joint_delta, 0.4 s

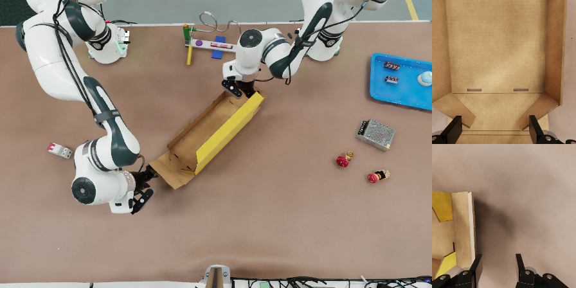R joints 10 55 10 -63 9 106 -33, 661 -240 73, -26 23 -94, 68 -64 -35, 46. L joints -29 14 -25 -139 16 151 -23, 291 128 59, 1 0 -100, -68 -73 -1, 85. Camera 875 20 1044, -35 -1 -94, 0 100 -1

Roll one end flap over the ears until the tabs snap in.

R500519498499497528491499 L499510503500503506499499
